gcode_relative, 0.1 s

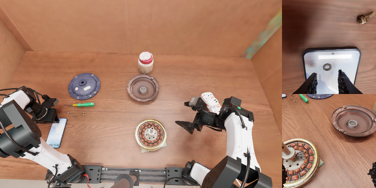R 245 -211 189, 41 76 -50, 88 -48 -1, 97. L 246 425 37, -3 -12 -99, -1 -99 12, 23. Camera -14 -22 825, 48 0 -88, 2 -100 1

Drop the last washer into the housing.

T1 G91 G1 X0.0 Y0.0 Z0.0 A0.0 B0.0 C0.0 S97.4
T2 G91 G1 X0.8 Y0.1 Z0.1 A0.0 B0.0 C0.0 S23.4
